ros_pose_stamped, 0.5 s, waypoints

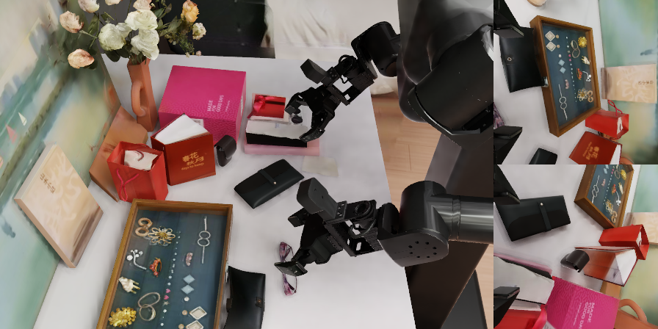R 251 -178 120, 67 30 -68, 43 -90 2, 102. L 242 227 167, 78 -11 -62, -14 -99 1, 107. Camera 216 835 1035, 10 -68 -72, -99 -15 0
right_pose: {position: {x: 0.2508, y: -0.1777, z: 0.1204}, orientation: {x: -0.894, y: -0.206, z: -0.391, w: 0.077}}
right_gripper: {position: 0.1020}
left_pose: {position: {x: 0.2422, y: 0.2266, z: 0.1668}, orientation: {x: 0.898, y: -0.060, z: 0.435, w: 0.034}}
left_gripper: {position: 0.1074}

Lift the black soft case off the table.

right_pose: {position: {x: 0.2590, y: -0.1097, z: 0.0551}, orientation: {x: -0.863, y: -0.370, z: -0.315, w: 0.136}}
right_gripper: {position: 0.1018}
